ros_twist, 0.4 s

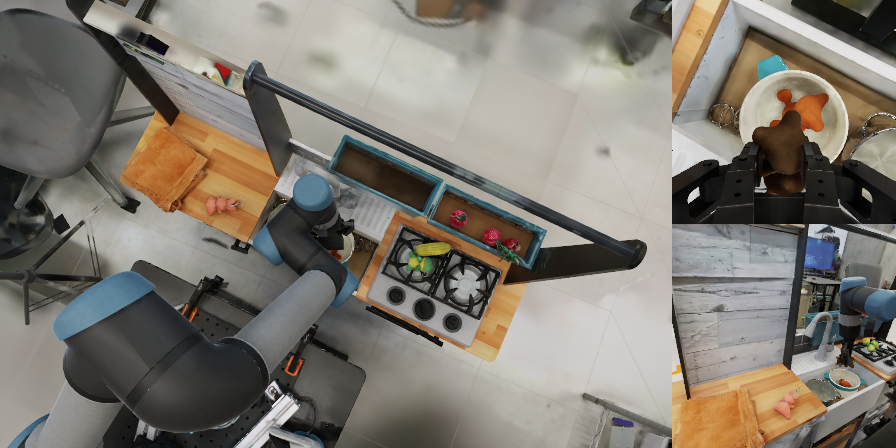R 646 -84 165, -11 -20 -97, -49 86 -12, 25. Camera 532 -157 1312, 13 7 -99, 47 -88 0

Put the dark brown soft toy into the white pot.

twist: {linear: {x: 0.000, y: -0.003, z: -0.006}, angular: {x: -0.01, y: -0.02, z: 0.02}}
gripper: {position: 0.000}
